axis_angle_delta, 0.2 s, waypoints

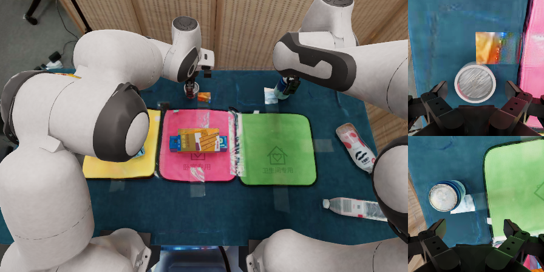R 579 -272 174, 0 0 -100, -99 11 0, 84. L 621 70 44, 0 0 -100, -100 -5 0, 85. Camera 103 -10 880, 34 2 -94, 6 -100 0

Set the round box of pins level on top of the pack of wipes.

right position: 0.0 0.0 0.0; gripper: 8.5
left position: 0.2 0.1 -0.7; rotation: -0.47 -0.88 0.06 0.2
